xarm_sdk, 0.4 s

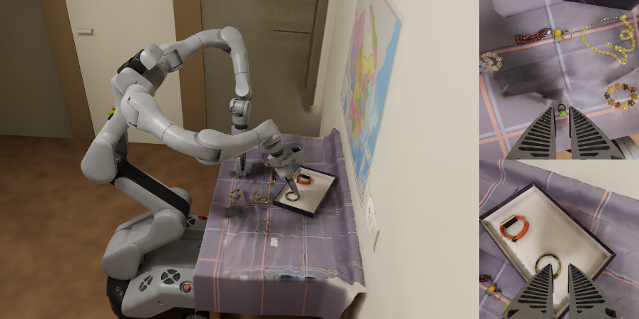R 616 -35 70, 36 16 -92, 41 -91 0, 29. L 364 121 47, 1 0 -100, -22 -97 0, 26. Camera 539 -1547 1255, -9 82 -56, 99 11 0
right.set_servo_cartesian([616.0, -35.2, 69.7, 179.9, -22.9, 24.4])
right.set_gripper_position(205)
left.set_servo_cartesian([364.4, 121.1, 46.9, 179.9, -0.3, -13.0])
left.set_gripper_position(184)

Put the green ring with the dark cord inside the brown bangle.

right.set_servo_cartesian([597.7, -74.2, 90.2, 179.8, -23.3, 24.4])
right.set_gripper_position(210)
left.set_servo_cartesian([361.2, 121.2, 27.4, 179.9, -0.2, -13.1])
left.set_gripper_position(186)
